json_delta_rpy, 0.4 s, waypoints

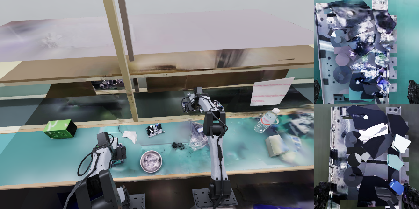R 609 -249 23, 45 12 -89, 23 -97 -1, 78. L 242 294 54, 34 0 -94, 11 -99 4, 93. Camera -118 49 854, 69 -3 -72, -6 -100 -3

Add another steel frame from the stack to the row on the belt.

{"right": {"position": {"x": -0.5, "y": -1.7, "z": -2.8}, "rotation": {"roll": -0.5, "pitch": 0.1, "yaw": -0.1}, "grip": 0.39}, "left": {"position": {"x": 0.0, "y": 8.7, "z": -4.0}, "rotation": {"roll": 2.0, "pitch": 0.0, "yaw": 2.0}, "grip": 1.00}}
